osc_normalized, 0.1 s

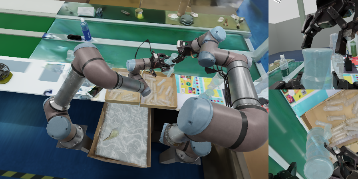R 526 -252 300, 28 43 -86, -88 47 -5, 87. L 533 -239 248, 34 -93 -12, -93 -32 -17, 60. Camera -171 -30 1003, 51 3 -86, 11 -99 2

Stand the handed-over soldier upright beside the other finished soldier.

[0.004, 0.002, -0.005, 0.000, 0.000, 0.000, -0.99, 0.000, 0.000, 0.000, 0.000, 0.000, 0.000, 0.53]
